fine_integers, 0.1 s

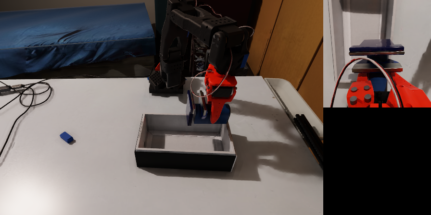R 190 101 86, -5 -5 -100, -100 -5 5, 29. Camera 503 28 362, -76 -7 -65, -7 100 -3
18956,10140,8572,22249,-21185,-34,2856

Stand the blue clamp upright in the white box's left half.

20130,9721,9353,22050,-21371,-57,0
